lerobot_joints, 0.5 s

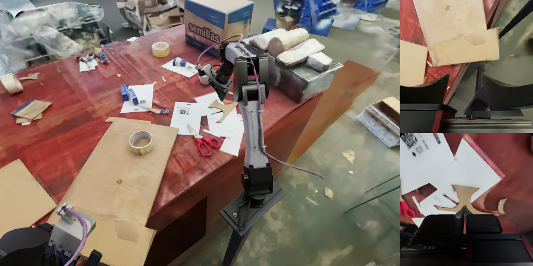R joints -32 136 123 -68 -17 -54, 415 -566 52, 26 17 -95, 40 -91 -5, 0. L joints -61 49 45 -48 -9 9, 132 158 145, 43 -46 -77, -87 -45 -22, 87. Camera -132 6 697, 51 -42 -75, -63 -77 0
{"right_j1.pos": -32.0, "right_j2.pos": 136.1, "right_j3.pos": 122.8, "right_j4.pos": -68.4, "right_j5.pos": -16.5, "right_j6.pos": -54.3, "right_grip.pos": 0, "left_j1.pos": -61.2, "left_j2.pos": 48.6, "left_j3.pos": 44.7, "left_j4.pos": -47.9, "left_j5.pos": -9.0, "left_j6.pos": 9.3, "left_grip.pos": 99}

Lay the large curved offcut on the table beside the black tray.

{"right_j1.pos": -31.4, "right_j2.pos": 132.5, "right_j3.pos": 116.8, "right_j4.pos": -64.8, "right_j5.pos": -16.0, "right_j6.pos": -53.2, "right_grip.pos": 62, "left_j1.pos": -61.2, "left_j2.pos": 48.6, "left_j3.pos": 44.7, "left_j4.pos": -47.9, "left_j5.pos": -9.0, "left_j6.pos": 9.3, "left_grip.pos": 100}
